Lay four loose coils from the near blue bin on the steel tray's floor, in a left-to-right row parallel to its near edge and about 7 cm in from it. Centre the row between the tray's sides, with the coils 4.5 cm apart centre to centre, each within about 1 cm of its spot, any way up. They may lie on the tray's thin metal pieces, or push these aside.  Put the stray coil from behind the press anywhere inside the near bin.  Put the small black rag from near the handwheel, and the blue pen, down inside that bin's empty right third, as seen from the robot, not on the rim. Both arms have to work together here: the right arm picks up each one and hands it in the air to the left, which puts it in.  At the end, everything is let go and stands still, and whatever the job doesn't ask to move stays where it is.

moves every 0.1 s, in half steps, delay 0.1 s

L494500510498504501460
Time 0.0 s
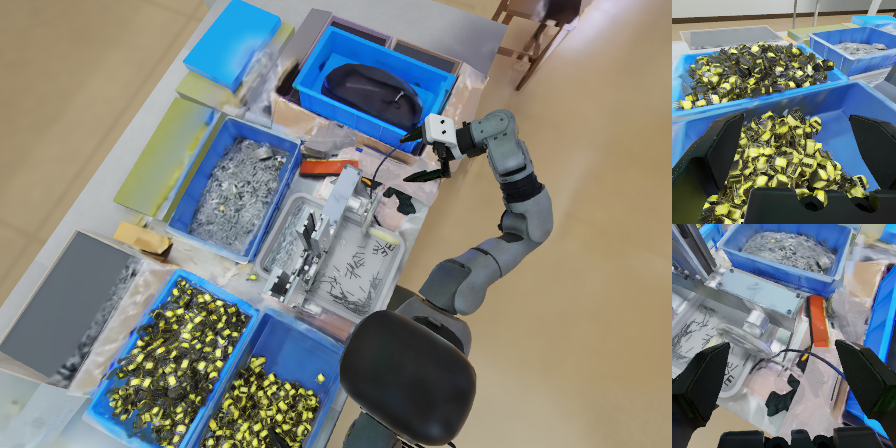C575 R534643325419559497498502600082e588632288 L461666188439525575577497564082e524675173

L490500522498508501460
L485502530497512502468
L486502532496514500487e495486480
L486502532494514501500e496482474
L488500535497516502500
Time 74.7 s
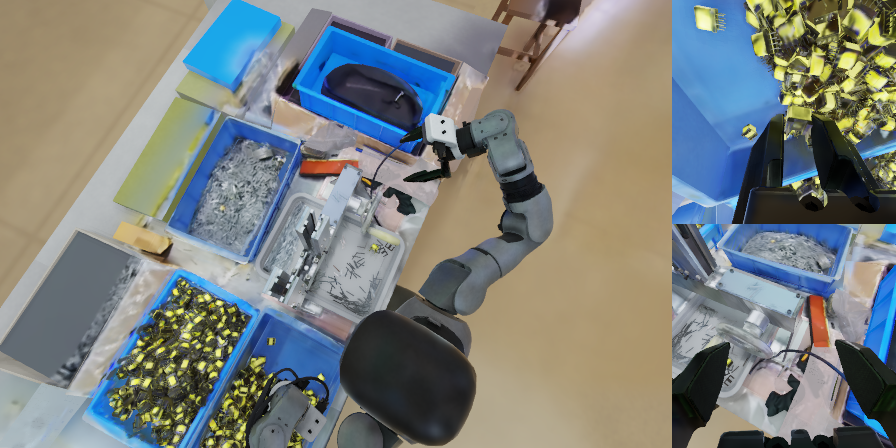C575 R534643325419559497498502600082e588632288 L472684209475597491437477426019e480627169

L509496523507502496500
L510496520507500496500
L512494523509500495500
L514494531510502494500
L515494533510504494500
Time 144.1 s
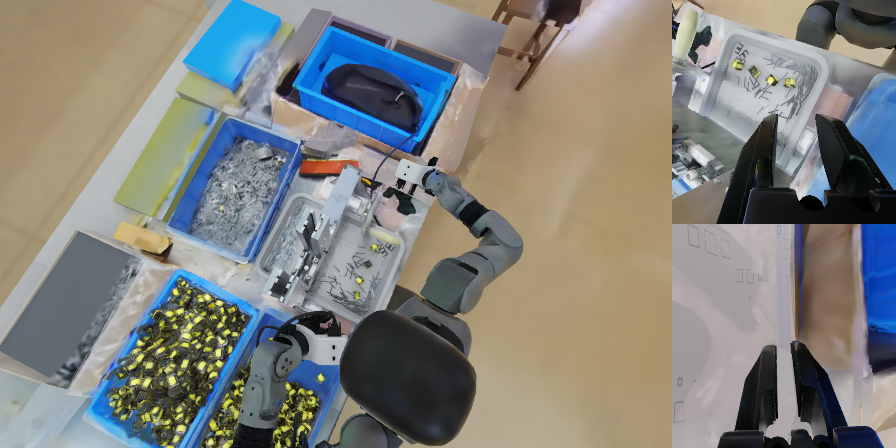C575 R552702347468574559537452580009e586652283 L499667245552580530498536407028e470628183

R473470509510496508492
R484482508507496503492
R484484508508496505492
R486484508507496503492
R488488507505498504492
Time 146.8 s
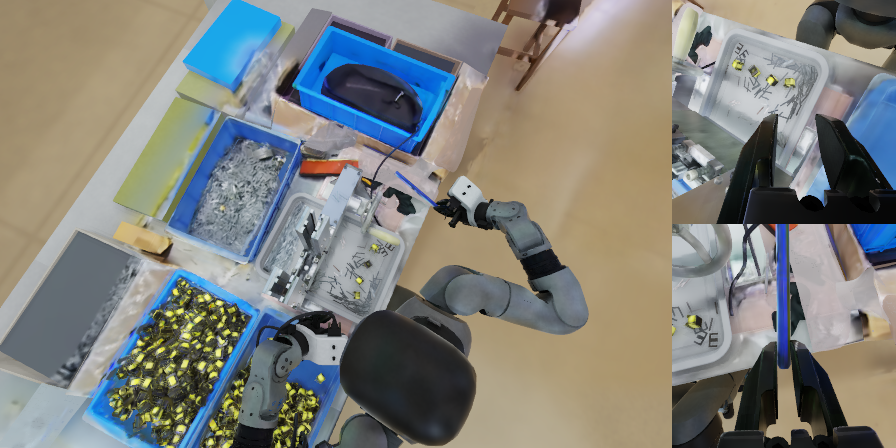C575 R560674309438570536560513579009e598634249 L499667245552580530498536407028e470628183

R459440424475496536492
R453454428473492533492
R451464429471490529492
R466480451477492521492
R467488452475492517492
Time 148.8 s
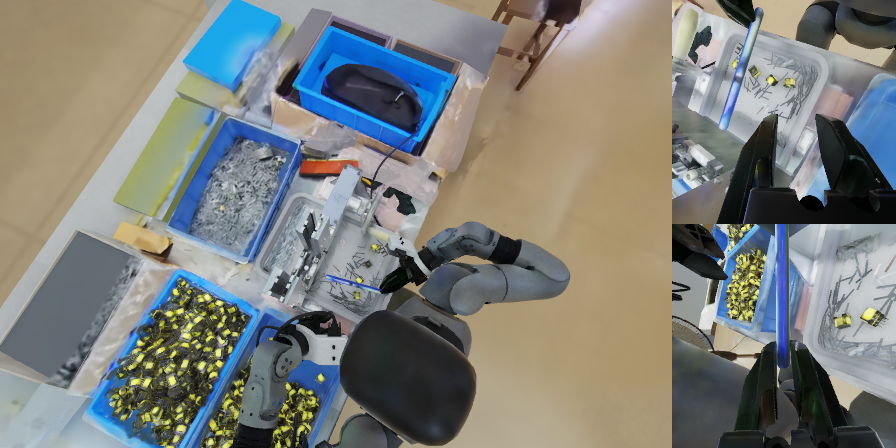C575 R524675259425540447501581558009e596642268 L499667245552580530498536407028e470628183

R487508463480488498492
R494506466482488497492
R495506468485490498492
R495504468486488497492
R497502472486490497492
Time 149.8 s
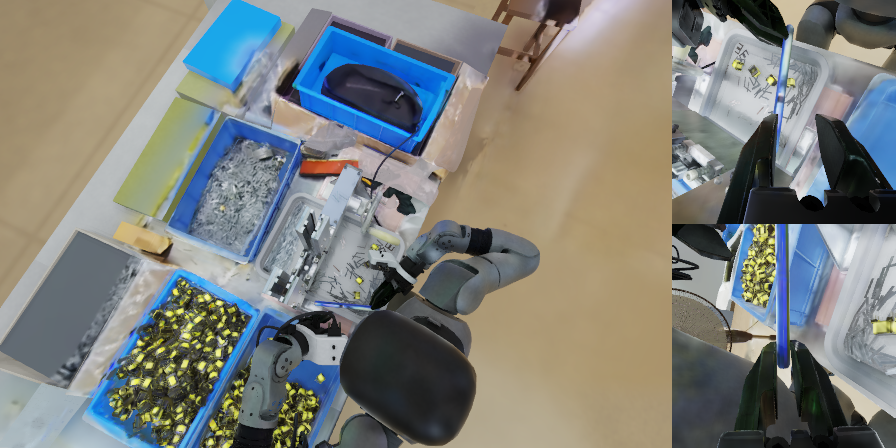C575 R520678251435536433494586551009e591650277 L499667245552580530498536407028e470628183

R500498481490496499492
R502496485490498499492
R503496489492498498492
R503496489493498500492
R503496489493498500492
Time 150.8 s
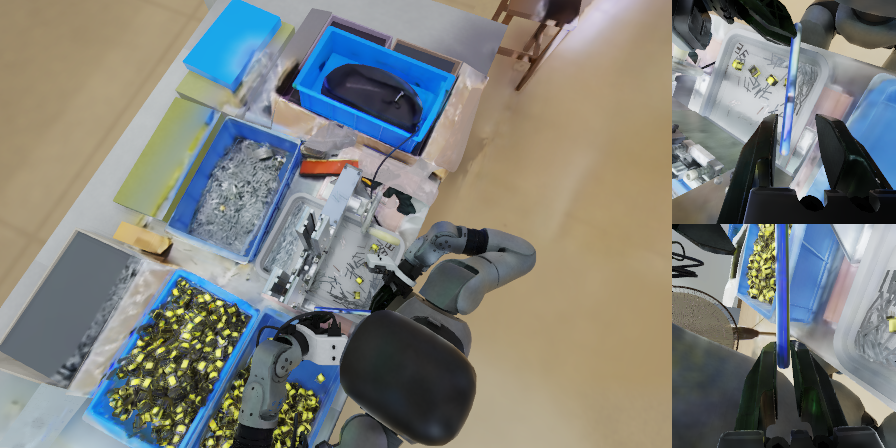C575 R520678249437533430494588547009e590651278 L499667245552580530498536407028e469628184

L505510504503504501512
L508518509505508501512
L510522513507510503507
L507522512507510503500
L506520510505508501500
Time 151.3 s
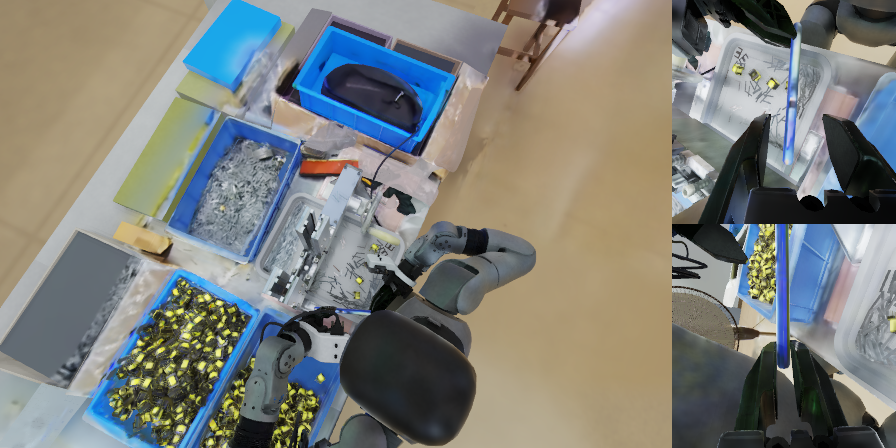C575 R520678249437533430494588547009e590651278 L501670246553579530493539408040e469630185

L506518510505508501500
L504514507504506502500
L506512506
L505512504
L508514505
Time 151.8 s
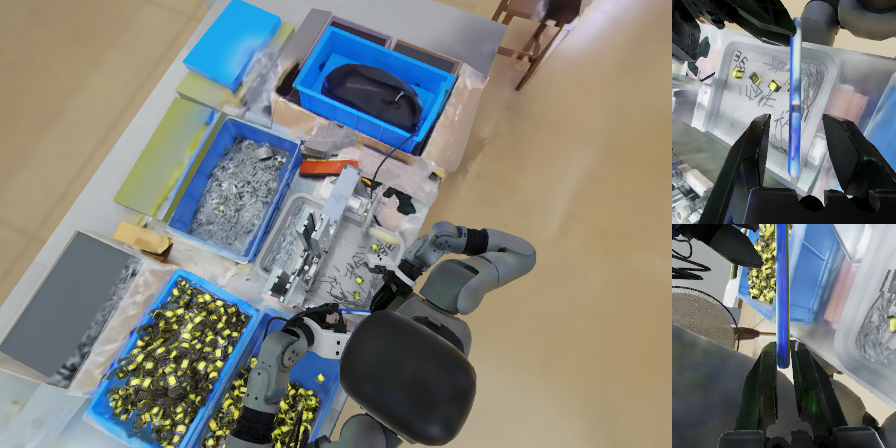C575 R520678249437533430494588547009e590651278 L502673248554579530490542410040e468632188

L507512503
L507512503
L507510503
L508510502
L508510502
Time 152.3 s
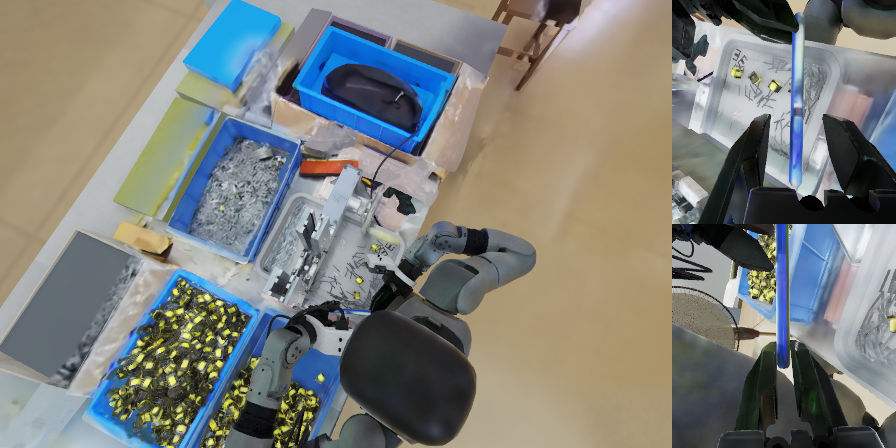C575 R520678249437533430494588547009e590651278 L503675249553579531490542410040e467633189

L508512502
L508510502
L508510502
L508510502
L508510502
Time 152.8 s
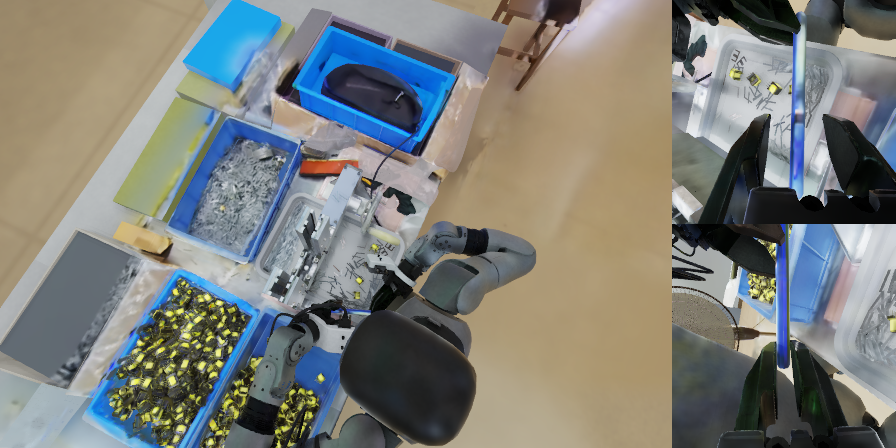C575 R520678249437533430494588547009e590651278 L504677250554579531490542410040e467634190

L508510502
L507508500
L504506500
L503502498
hold
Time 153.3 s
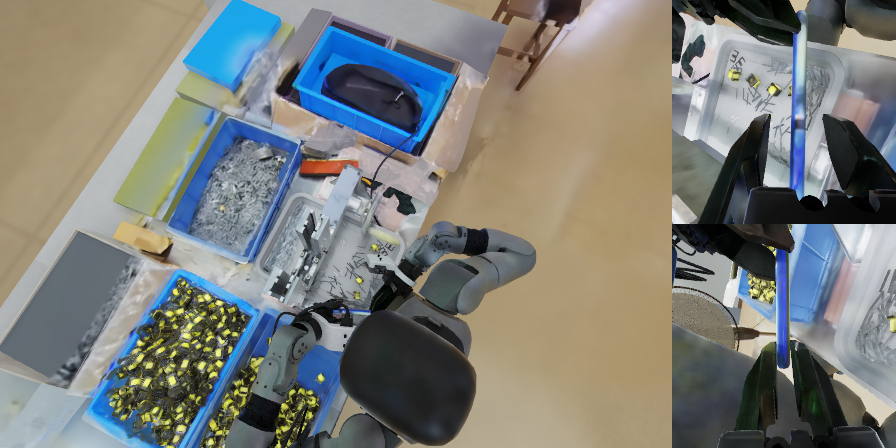C575 R520678249437533430494588547009e590651278 L505678250553579531490541410040e467635191

hold
hold
hold
hold
hold
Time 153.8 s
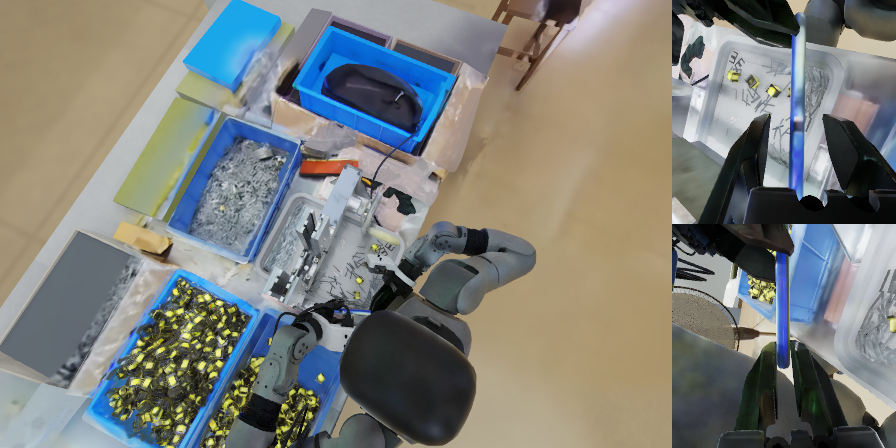C575 R520678249437533430494588547009e590651278 L505678250554579530490541410040e467635191

hold
L500500500499500498492
L500500500499500498492
L498500501500500500484
L500500500500500500484
L500500500498500501484
L500500500498500501487
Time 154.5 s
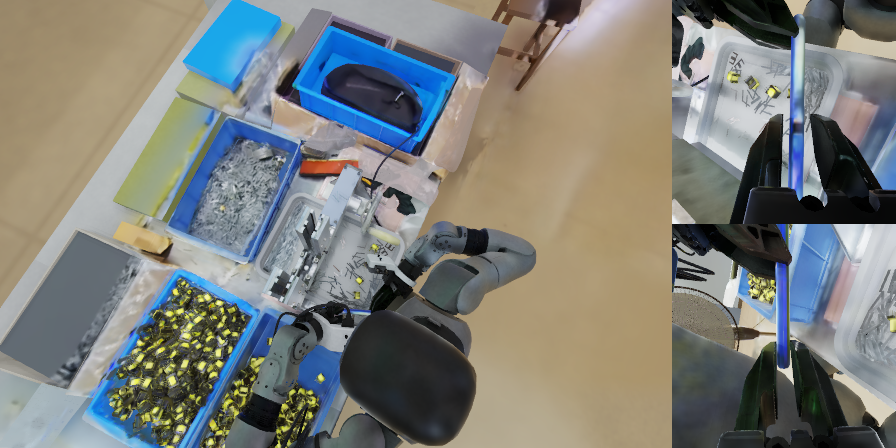C575 R520678249437533430494588547009e590651278 L506678250554579530490541410015e467635191

L498500501500500500489
L497502499499498498492
L499500498499500498492
L499500498500500500495
hold
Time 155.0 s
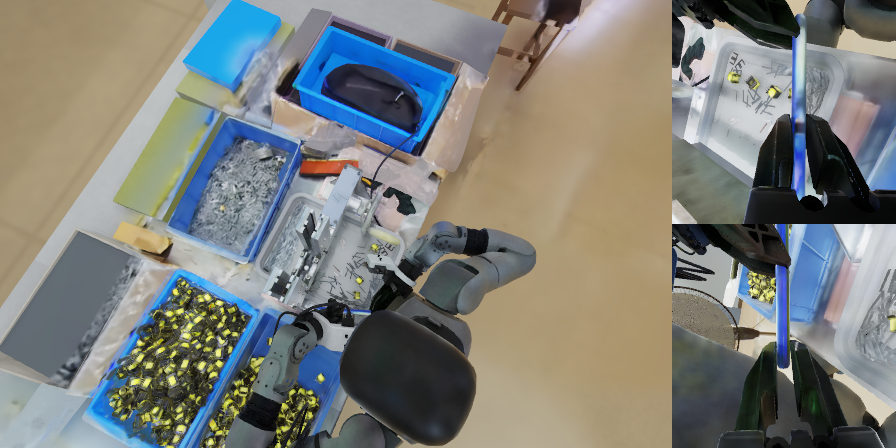C575 R520678249437533430494588547009e590651278 L506678250554579530490542410010e467635191

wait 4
R502500499500500500527
R502500499500500500527
R500500500502500499520
hold
hold
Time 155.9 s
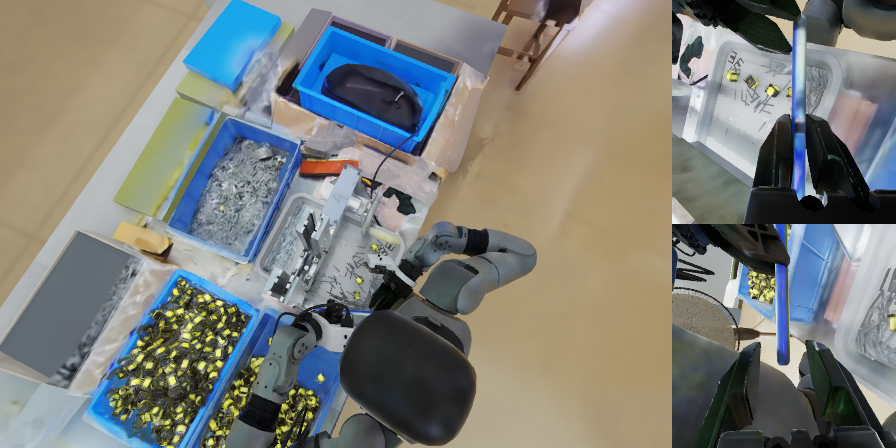C575 R520678249436533430495588547034e590651278 L505678249554579530490541409010e467635191

hold
hold
R507496508502502499500 L491498493
R516494516503506498500 L483496487497502499491
R521490523505508497500 L476494479
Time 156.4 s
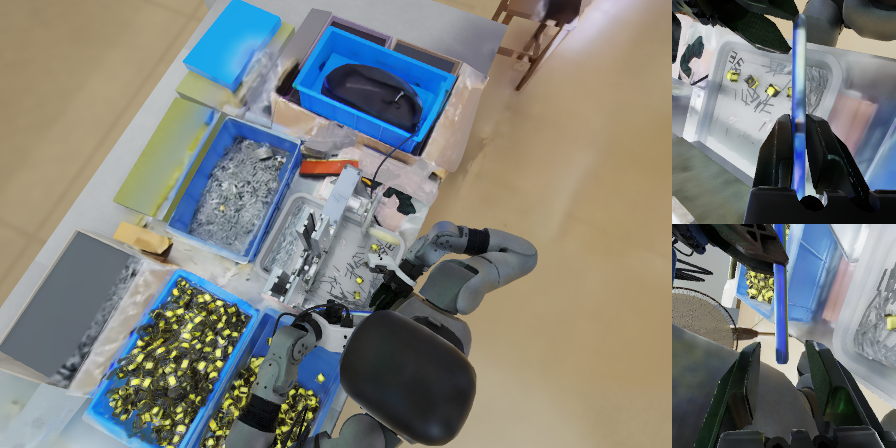C575 R522678250436534431496588547034e591649277 L504678249553579530490541409010e467635190

R518490526506510499500 L474494480
R519490528509510499500 L474492480
R519490528509510499500 L476490479500504500491
R519496528510508497500 L476490479
R516500527510508494500 L477492477497506499491
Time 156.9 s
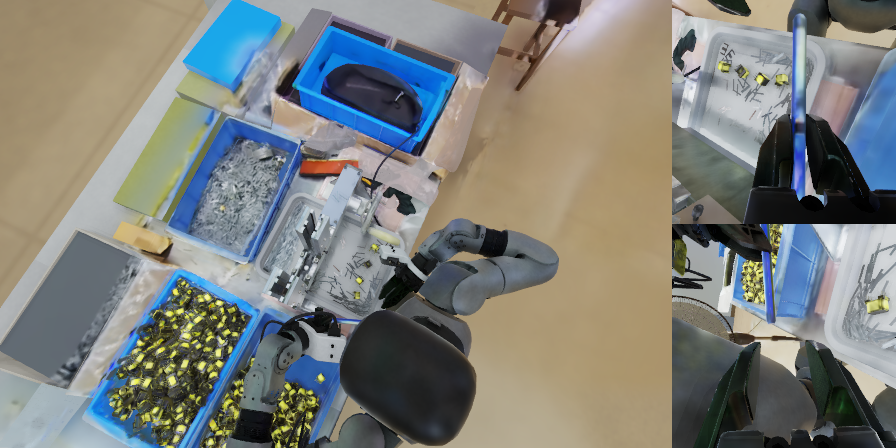C575 R526675255432538437501586551034e595642273 L498677244554580528489539409010e469633185

R516504527510510494500 L477494477
R518504526509510492500 L475492478
R518504526509510492500 L475492478500504500491
R520504525509508492500 L477492477
R514504520506506494500 L484494484
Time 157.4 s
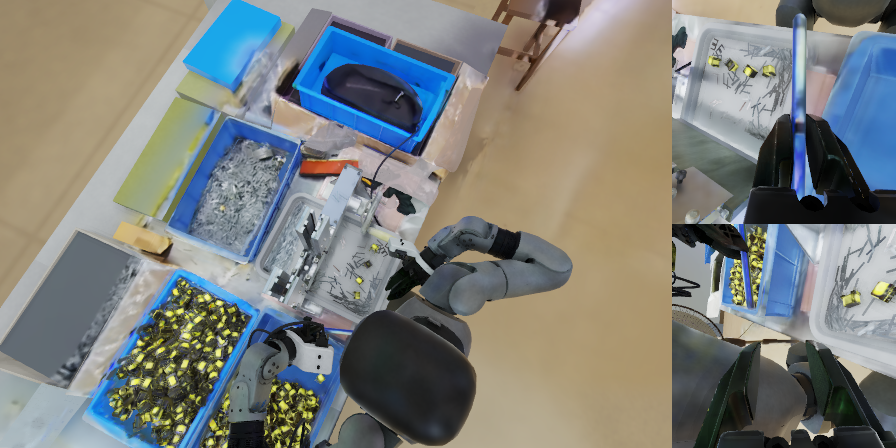C575 R530675259431544443509583555034e597637270 L493677239554580525486538408010e470633182

R515508521508506493500 L484496484500504500491
R516510523508508490500 L483496482498504501491
R521512527510510489500 L477496477498504501491
R519510528508510490500 L476496475498504501491
R520510530510510489500e504474491 L476498475499506498491
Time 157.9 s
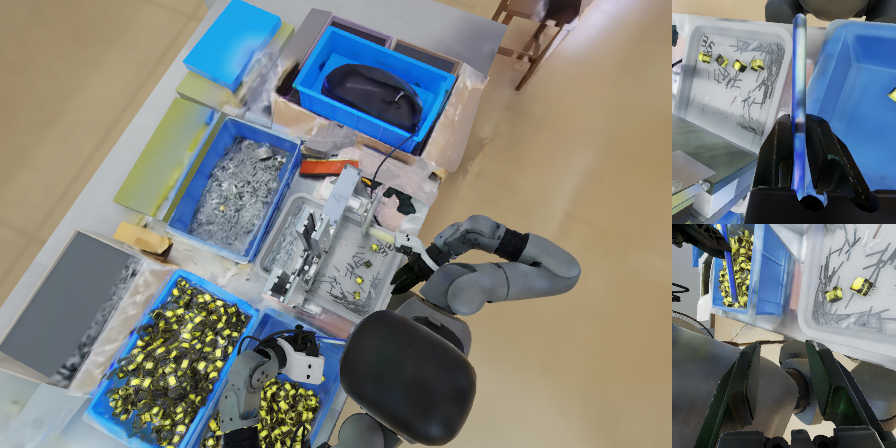C575 R533676262430550448514581558034e598634268 L488677235554581522483536408010e471632180

R522510529510510489500e502472492 L477498477
R514508524508508493500 L485498483
R514510527510508494500 L486500485500502500491
R518512531511510491500 L485504483498504501491
R525514534513512487500 L483506480
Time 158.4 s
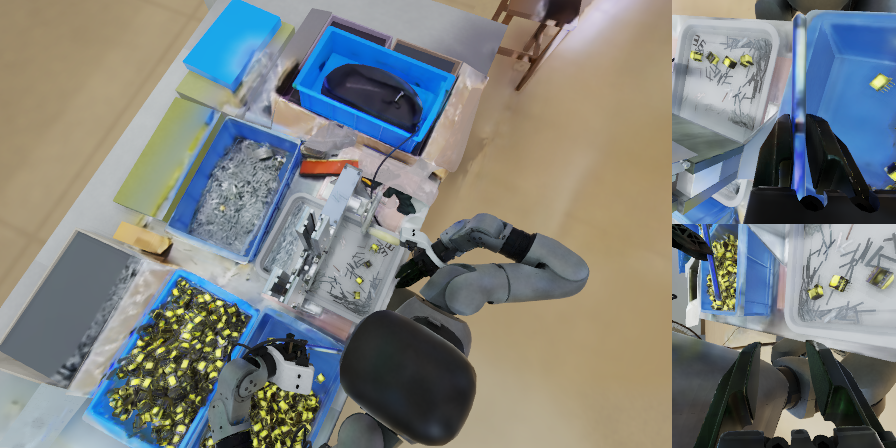C575 R535677266430555454521577560034e598631266 L484677231554581520481535409010e471633179

R526514536512512486500 L483508480497504499491
R522514533512510488500 L485506483
R523516535513510487500 L487508487
R524518537513510487500 L490512487499504498491
R527518537514512485500 L490514487
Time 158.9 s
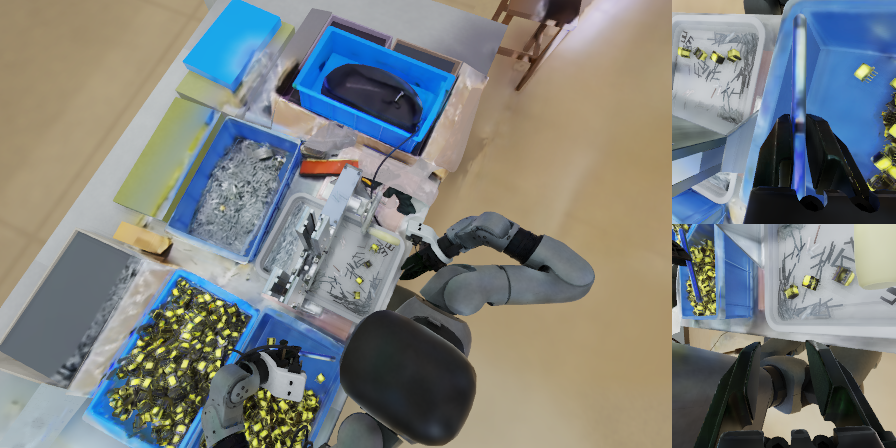C575 R539679271432563462530571564034e598629265 L481679228555581518479534408010e471634179

R526518540514512485500 L488516488497504499491
R526516536513510487500 L488514488
R524516537513510487500 L492518491497504499491
R527516537515510486500e499486498 L493520492
R526516540515510486500e498484501 L494524494496504500491e494500513
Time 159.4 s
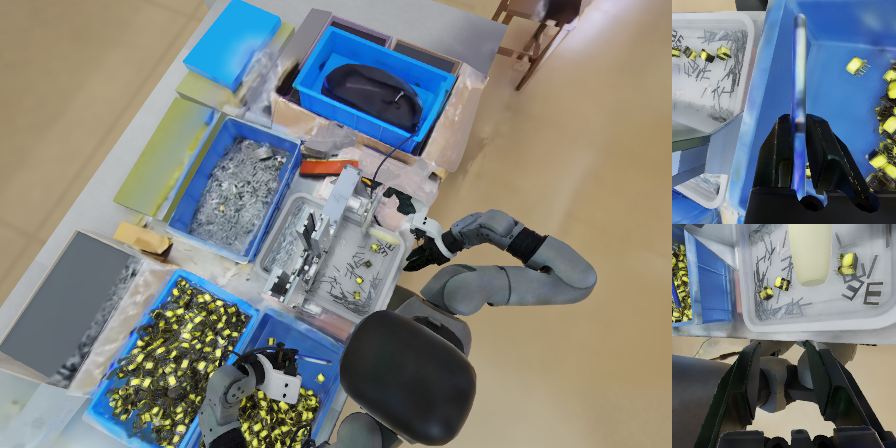C575 R542682277434570471539564567034e598628264 L480683226556581515477533409010e470636181

R526516540515510486500 L494524494e494500513
R524516540515510486500 L496524493497504499491
R524516537513510487500 L500528493496504498491
R523514538513510487500 L502530499
R524514540513510487500 L502532499496502498491
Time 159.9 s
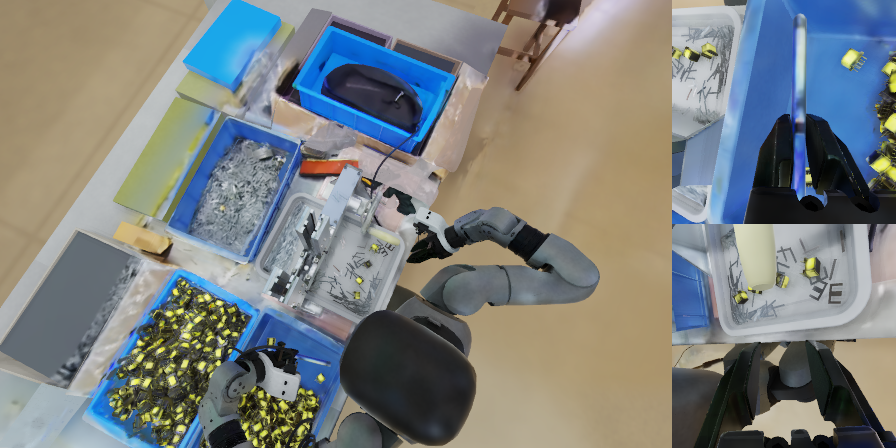C575 R545684282438575479545557569034e598627264 L479688225557581512475532408010e469638183

R523514538514508489500 L500532500
R522512536514508489500 L501528502497502499491
R520512534513508490500 L500524500
R517510529511506491500 L499516503500502500491
R515508529509506492500 L498516501500502500491
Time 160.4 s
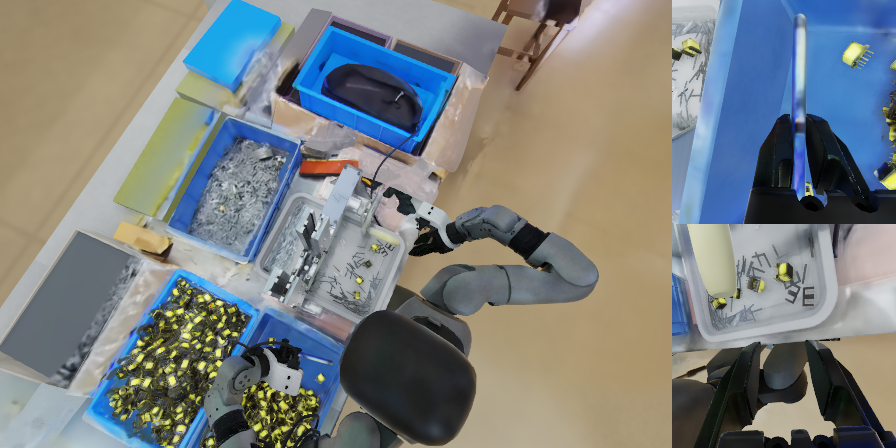C575 R548686288441580487551549570034e598627265 L480695225559580509474529408010e469642186

R514508527509506492500 L499514503
R513508525509506492500 L501516502498502501491
R514508524509506492500 L501514502
R513508522508506493500 L501512502
R511506522506506494500 L499512503500500500491
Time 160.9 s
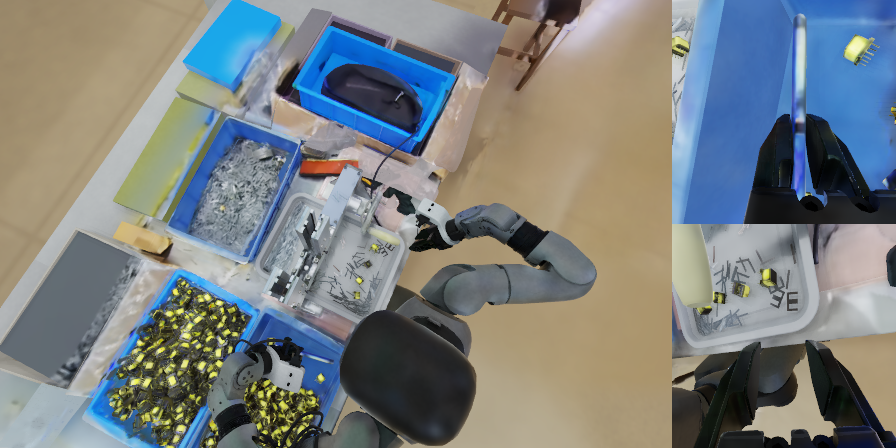C575 R548687291444582492554544571034e598628266 L481699225559580507473528408010e469644188

R512506521506504494500 L499510503
R511506519507504496500 L499510503
R510506517507504496500 L500508500500500500491
R511506519509504495500 L501508502
R512506521508504493500 L501508502499502498491
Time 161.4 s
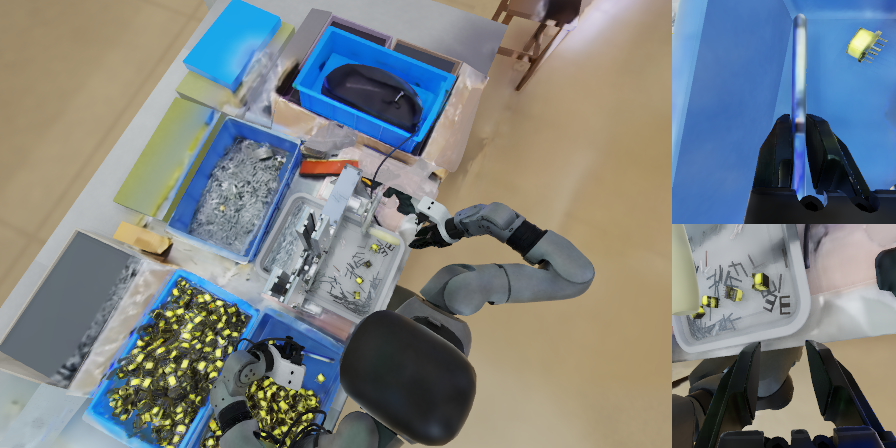C575 R549688292444583494556542572034e598629266 L481701226559580507473528408010e469646189

R512506521508504493500 L501508502
R512504521506506494500 L501508502
R512504521506506494500 L501508497
R512504521506504494500 L500508500
R510504520507504496500 L501508502498502501491
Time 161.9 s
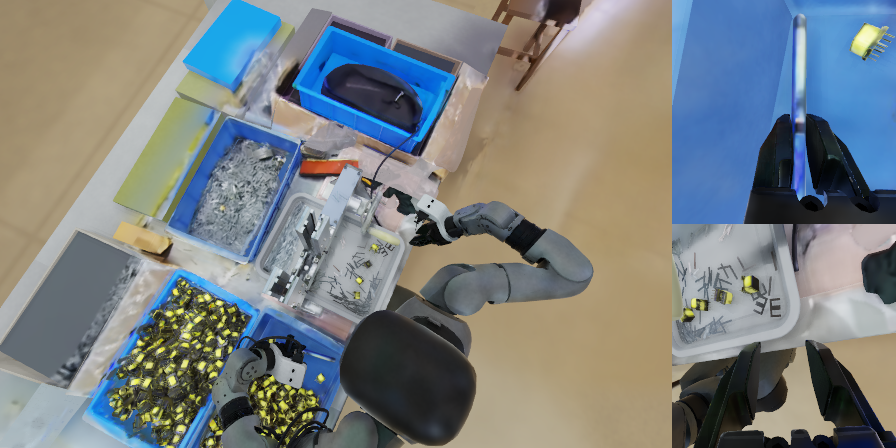C575 R549689295446584497558539572034e598629267 L482703226560580506472528408010e469648190

R510504517505504497500 L501508502
R511504514505504497500 L500504500
R511502514505504497500
R510502513505504497500
R510502513504504495500
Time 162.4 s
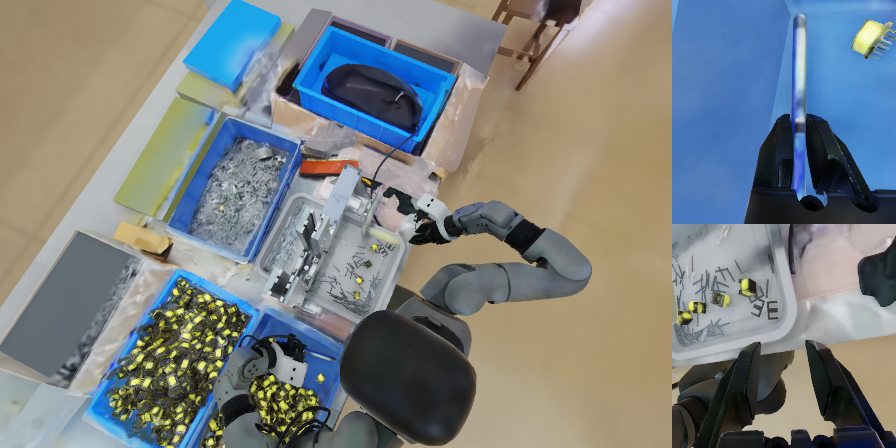C575 R549689295446584498558539572034e598630267 L482704226560580505471527408010e469648191

R510502513504502495500
R508500509
R506500506
R504500502
hold
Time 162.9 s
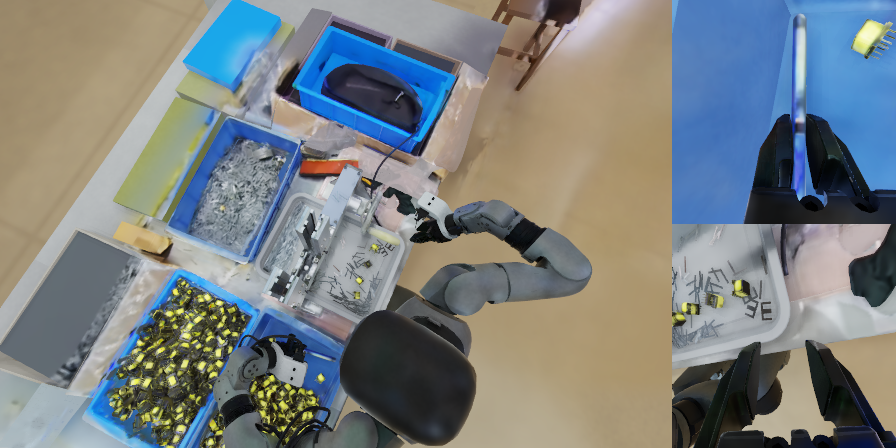C575 R550690297447585500559536572034e598629267 L482704226560580505471527408010e469648191

hold
hold
R502500499500502500540 L498500501500500500514
R500500500500502500540 L500500500500500500513
R500500500500500500534 L500500500502500499510
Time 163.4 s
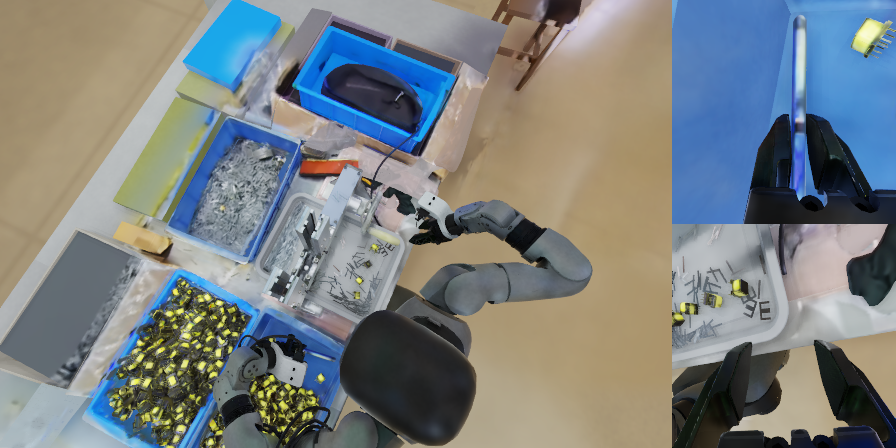C575 R550690297448585501560536572057e598629267 L482704226560580505471527408017e469648191

R500500500500500500514
R500500500500500500505
hold
hold
hold
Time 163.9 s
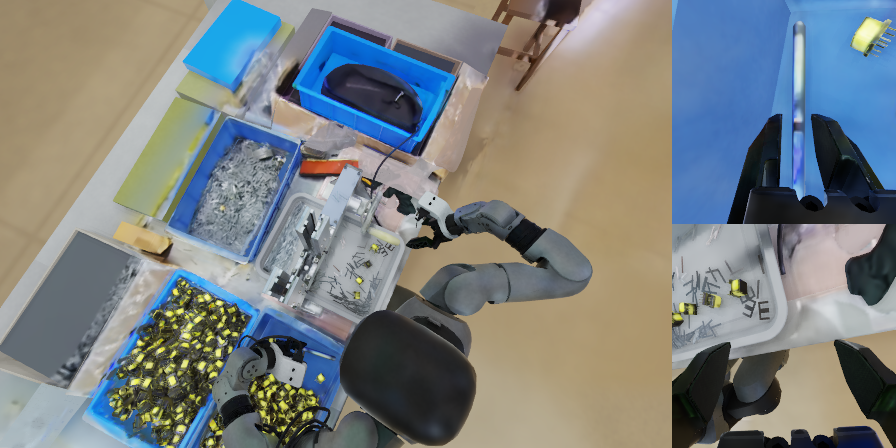C575 R551690297448585501560536572081e598630267 L482704226560580505471527408022e469648191

R500502507502500499500 L496490500498498501500
R499504514505502497500 L490480499
R498506520508502498500 L485472498499496503500
R497508518508504498500 L488470496
R497508518506504499500 L487470494499498503500
R498506515 L491476496
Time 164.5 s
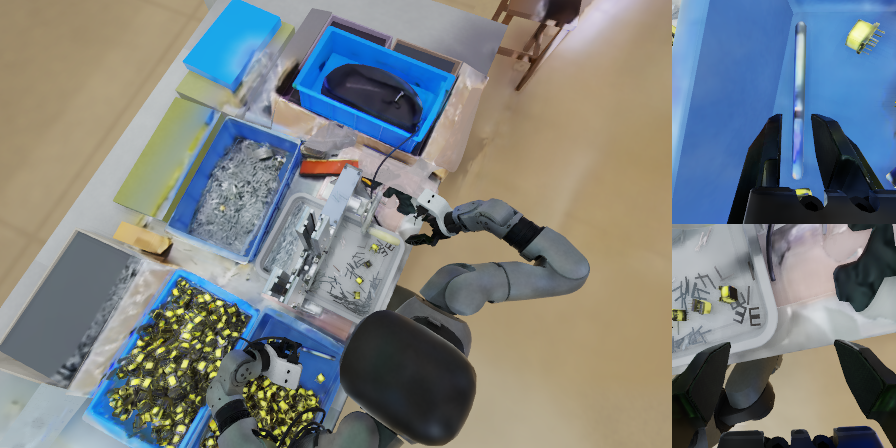C575 R551691300450586506562531572081e598631268 L479699226558581507473528408022e468644189

R497506518505502497500 L497476495498496501500
R497508523507504496500 L501472497498494501500
R496508525510504497500 L502468496498494501500
R495508524508504498500 L504468500498494501500
R495506515506502499500 L504478500
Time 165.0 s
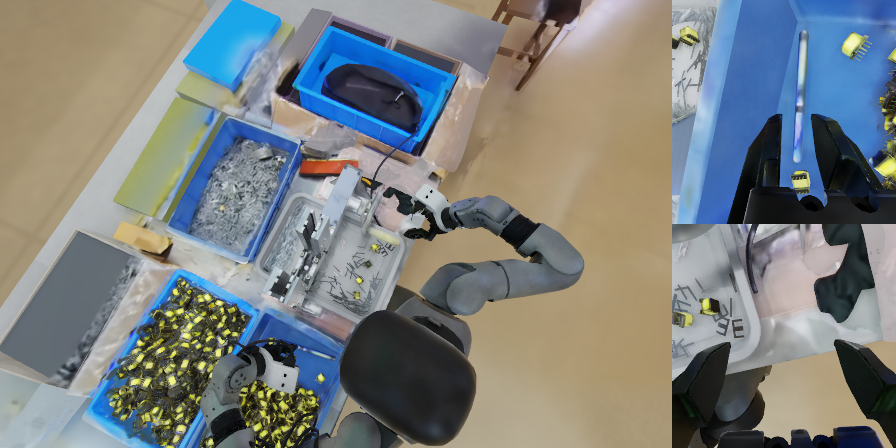C575 R551692305453587512565525572081e597632270 L478692226556582509476527407022e468640186

R496504516505502497500 L508478502
R498504515505504497500 L512476504500496500500
R496506521508504498500 L513470506502494499500
R495506519506504499500 L513470506502492499500
R495506519508504498500 L513470511502494499500
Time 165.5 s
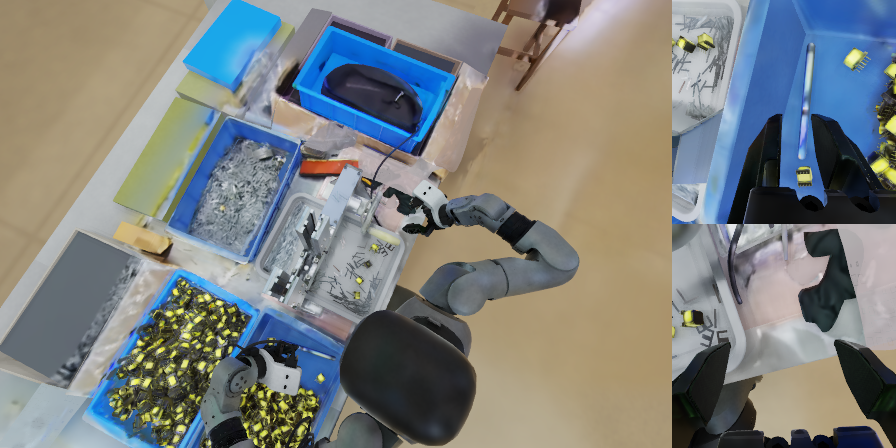C575 R550694309455588518567520571081e596634272 L479687227556582512480528406022e469636183

R498504520507502496500 L515472514502494499500
R496504516505502497500 L519476517501494497500
R494504517506502499500 L519476517501494497500
R496504516506504499500 L520476518502492499500
R496504516506502499500 L518474519503492498500
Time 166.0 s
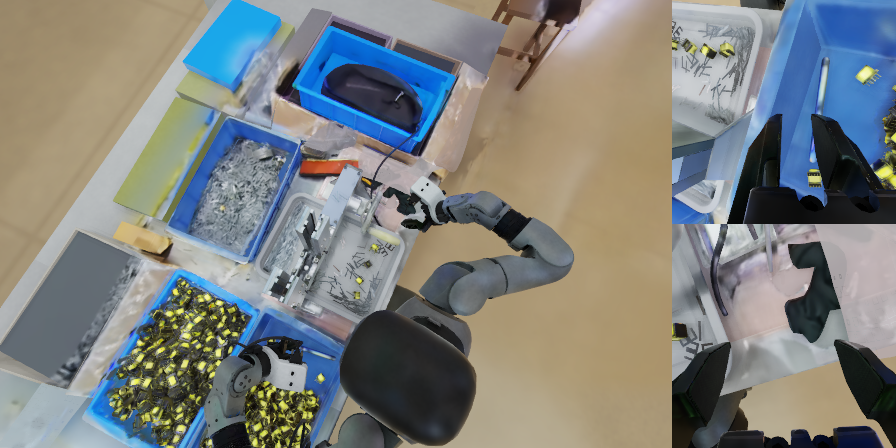C575 R550695313458588523569515570081e596636274 L483681230555582515484529406022e470633182

R495504519506502499500 L518474519503494498500
R494502513 L514482515
R497502514505502497500 L514484515502496499500
R497502514505502497500 L517484518503494501500
R495502515505502497500 L521480523504494500500
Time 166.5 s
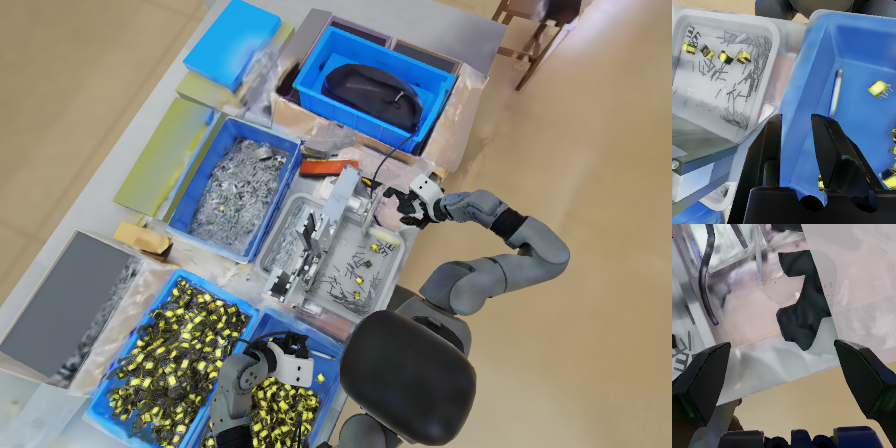C575 R550695316461588527571511569081e595637275 L486677233555581519488530406022e470631181

R497502514505502497500 L522480522504494500500
R494502513 L522480522503494498500
R494502513504502500500 L522480522503494498500
R494502513504502500500 L518482519503494498500
R494500510 L515486517
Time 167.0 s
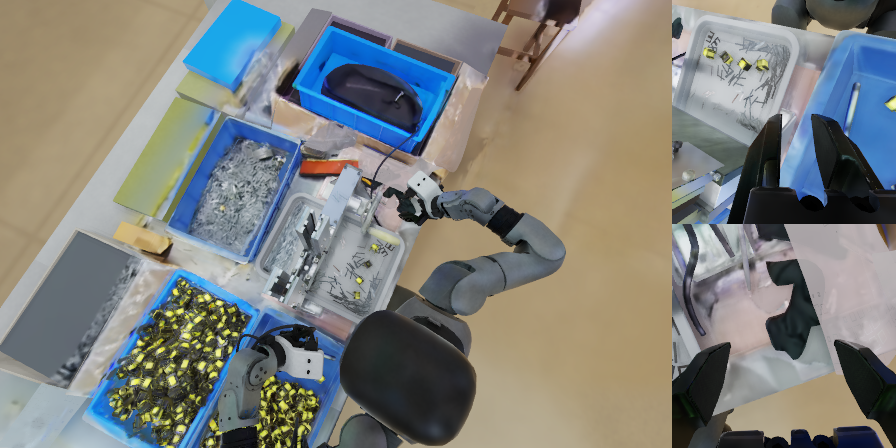C575 R550696319463588530573507568081e594638277 L490674238555580523492533406022e470629181

R494500510504500500500 L515488514503496501500
R494500510 L515488514
R494500510504500500500 L514488512503496501500
R494500510506500499500 L513488511
R494498510506500499500 L513490511
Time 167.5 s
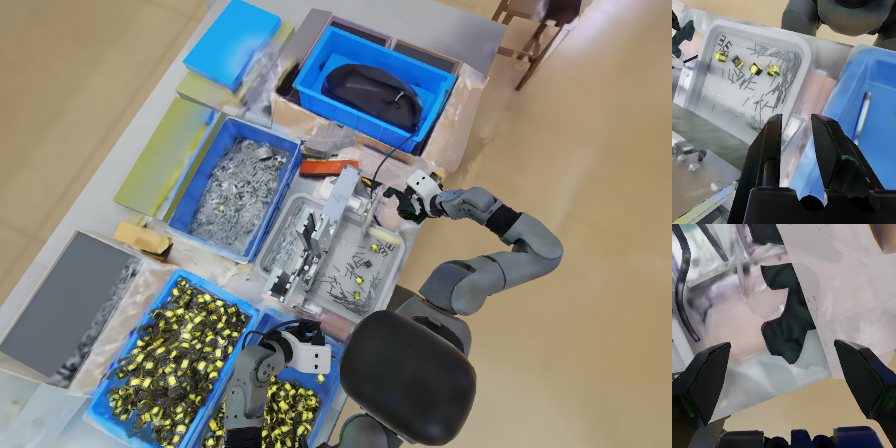C575 R550697320464588532574505567081e594639277 L493671240554580526494535406022e470628182

R494498510 L511490510502498499500
R493498509504500500500 L511492510
R494498510 L510492508502496499500
R493498509 L510492508
R495498508503500498500 L509492507
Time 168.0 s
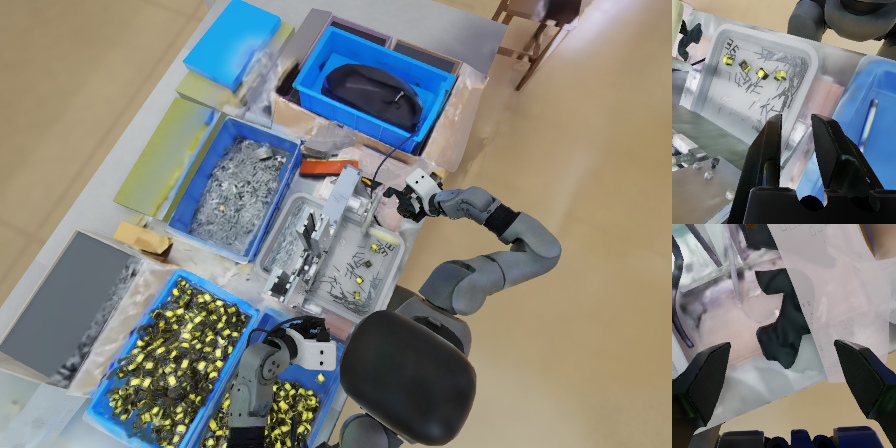C575 R550697322466587534574503567081e594639278 L495670242554579528496535407022e470627182

R495498508 L507492508503498501500
R494500506 L509494507
R491500505 L509494507
R492498507503500501500 L507494508
R494498506 L507492508503498501500
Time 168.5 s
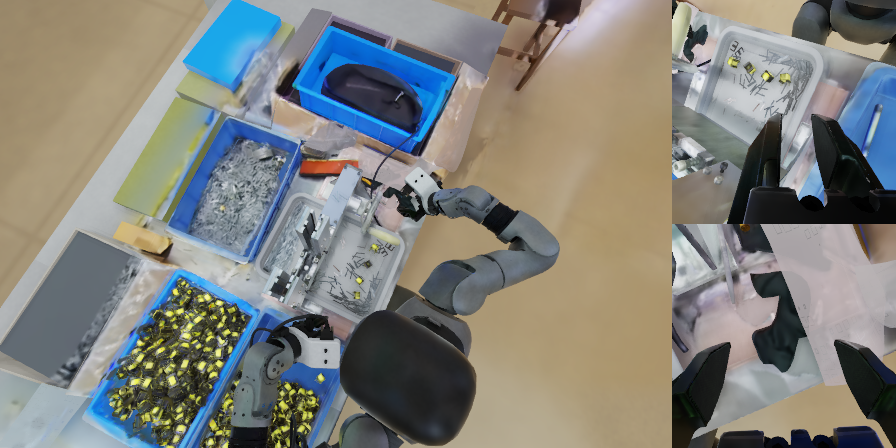C575 R550697323467587536575501566081e593639279 L497669243554579529497536407022e470627183

R494498506 L509494507
R493498504 L509494507
R492498507503500501500 L507494508
R493498504 L505496504
R493498504 L502498503
